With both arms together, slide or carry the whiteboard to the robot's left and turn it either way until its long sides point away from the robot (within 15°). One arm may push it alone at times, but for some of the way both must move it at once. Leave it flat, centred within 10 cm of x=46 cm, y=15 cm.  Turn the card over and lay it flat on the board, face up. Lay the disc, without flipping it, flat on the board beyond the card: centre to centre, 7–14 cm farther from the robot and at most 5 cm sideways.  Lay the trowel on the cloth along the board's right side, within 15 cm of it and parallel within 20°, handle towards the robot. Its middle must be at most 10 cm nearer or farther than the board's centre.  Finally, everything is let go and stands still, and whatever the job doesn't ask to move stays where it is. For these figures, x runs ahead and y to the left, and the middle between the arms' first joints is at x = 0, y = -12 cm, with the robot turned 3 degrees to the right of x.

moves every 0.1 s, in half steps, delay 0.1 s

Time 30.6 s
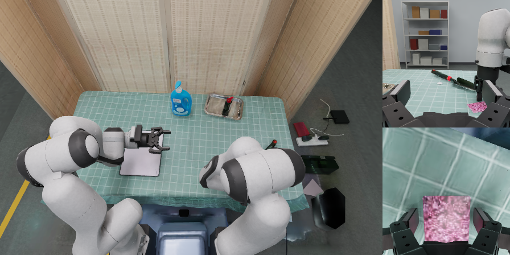C558 R548799348500600501405500469061e547638302 L477745383600501501501500400085e406646315

R502498494498500498460
R500500500500500500460
R500500500500500500460
R498500500500500500460
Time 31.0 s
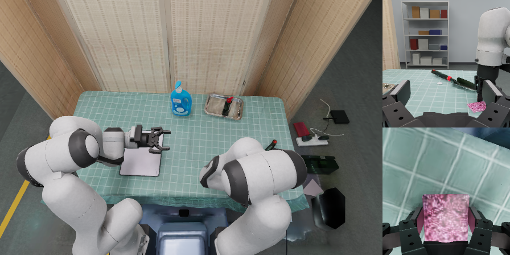C558 R548798348499600502405500469052e547637301 L477745383600501501501500400085e406646315

hold
hold
R498484500
R498468502
R488440506
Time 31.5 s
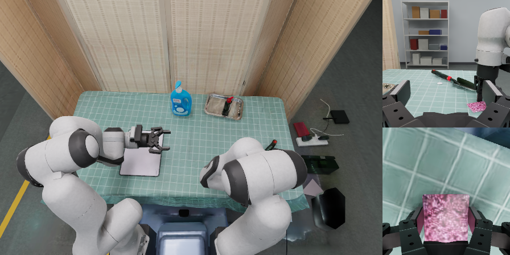C558 R549798349501600502405501468052e549636298 L477745383600501501501500400085e406646315

R476412506
R470406502500504506490e588466370
R470408500502506506490
R480434494502506506490
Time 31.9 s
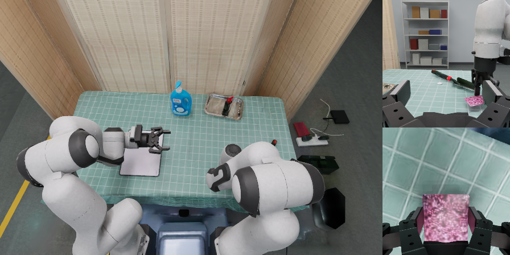C558 R547790352501600502406502467052e554634291 L477745383600501501501500400085e406646315

R488460488
R492480484
R494492480
R496494478
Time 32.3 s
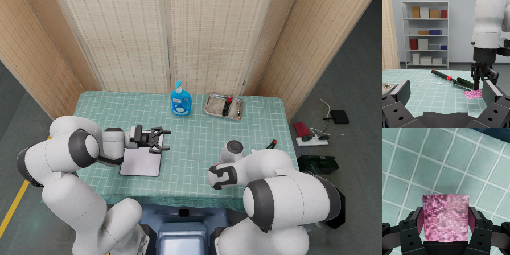C558 R546784353499600503405500468052e559632283 L477745383600501501501500400085e406646315

R496494478
R496494480
R496494480
R496494482
R496494482
R496494482
R496494482
R496494482
R496492484
R496492488
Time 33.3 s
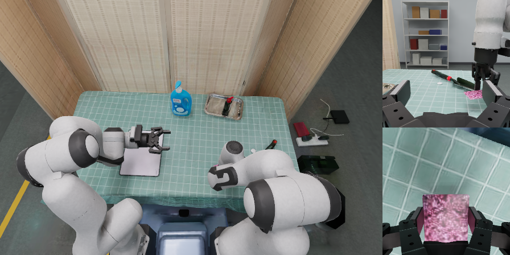C558 R545784352500600502405500469052e559632282 L477745383600501501501500400085e406646315

R498494494
R498496496
hold
hold
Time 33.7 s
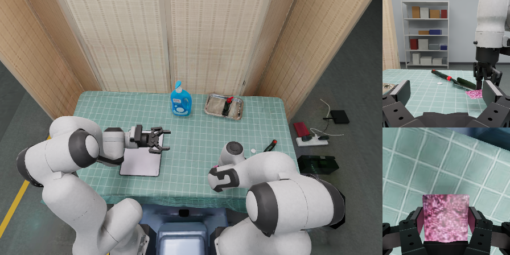C558 R545783351499600502405500469052e560632281 L477745383600501501501500400085e406646315

hold
R496496502502498502490
R494494506504494506490
R484490512510488514490
R474486520516482522490
R464480528522478532490
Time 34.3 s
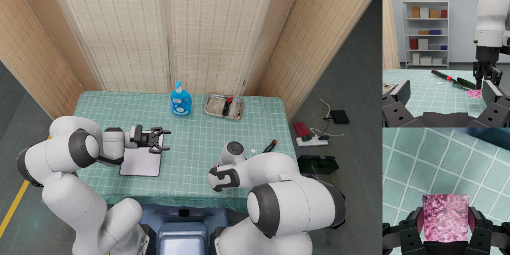C558 R544782352496600504406498466052e562632280 L477745383600501501501500400085e406646315

R458476532526472538490
R454474534530470540490
R454472534532468542490
R452472532532468542490
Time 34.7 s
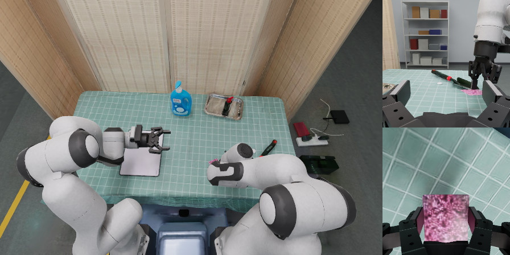C558 R539779357478597514412487454052e570633280 L477745383600501501501500400085e406646315

R450472530532470544490
R448470530532470546490
R446470532532470546490
R446468534532470546490
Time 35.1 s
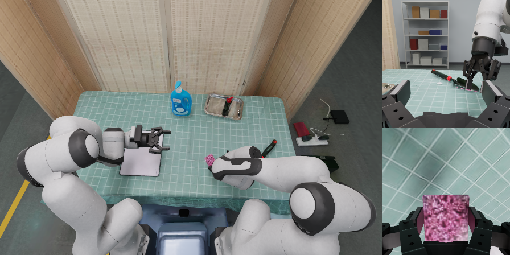C558 R532776362457588522424479438052e590640281 L477745383600501501501500400085e406646315

R448466540532470546490
R450466546534472546490
R452466548534472546490
R452468548532472546490
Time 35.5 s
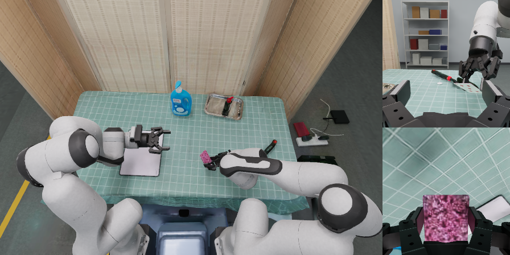C558 R525771365437573525440474424052e610654281 L477745383600501501501500400085e406646315

R454470546532470546490
R454470546532470546490
R456472548532470546490
R456474548530470548490e566652528 L508500502
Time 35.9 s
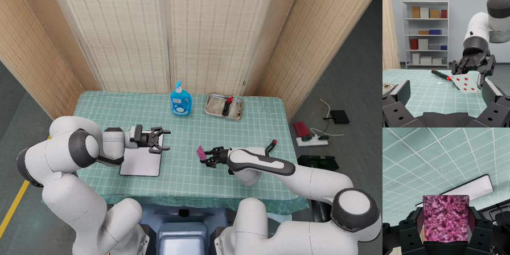C558 R517765371418552523460476411052e626674281 L477745383600501501501500400085e406646315

R454476548530470548490e554650536 L514500502
R456480550530472546490 L532500502
R454480550530472546490 L548500502
R454482550530472546490 L566502506
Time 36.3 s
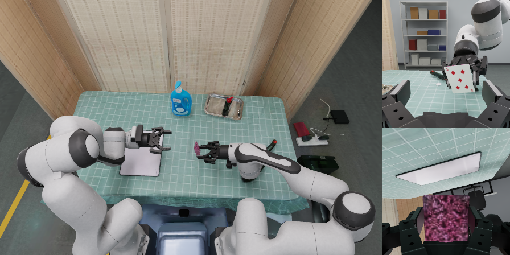C558 R511760375407533516478482404052e633691283 L479745382600500500500501400085e407646315

R454484550530472546490 L580504508
R458490548526476542490 L584508508498494504500
R464496544524478538490 L578512508498494504500
R474506534516486526490 L556514506498494504500
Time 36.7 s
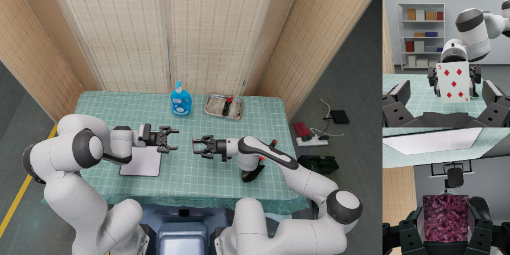C558 R505755380401512504495493400052e635708289 L489743382600500498498501400085e409646316

R482512526512490520490e486534548 L544514506498492504500
R488514520510494512490e488506542 L536514508500492502500
R492516516506494508490 L534514508500492502500
R494518514504496504490 L528516506500492502500
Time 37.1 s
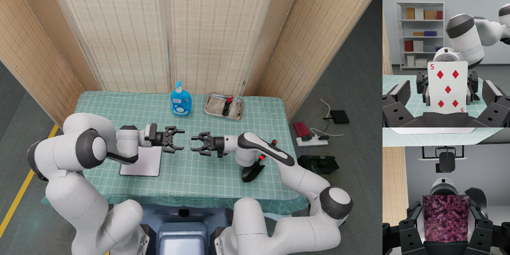C558 R502753383400500499501499400052e634716294 L496743382600500497497500400085e412646317

R496520510 L526516506500492502500
R498520510e492466528 L526516508500492502500
R500520508e492462528 L526518508500492502500
R500522508 L526518508500492502500
